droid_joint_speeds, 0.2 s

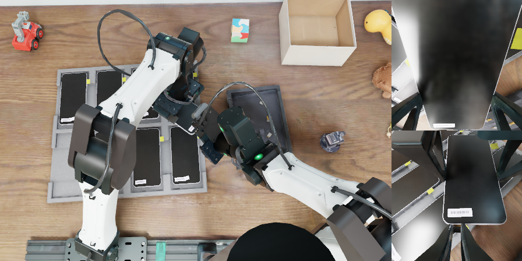R joints 38 88 37 9 -11 -6, 289 16 90, 46 60 -65, 77 -64 -4, 11. L joints -26 124 103 -74 5 -77, 355 65 86, -10 -5 -99, 79 -62 -5, 76. Camera 18 15 885, 33 1 -94, 0 -100 -2

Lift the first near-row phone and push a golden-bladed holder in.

[0.00, 0.05, 0.04, 0.02, -0.02, 0.00, 1.00, 0.00, 0.01, 0.01, 0.00, 0.00, 0.00, 0.35]
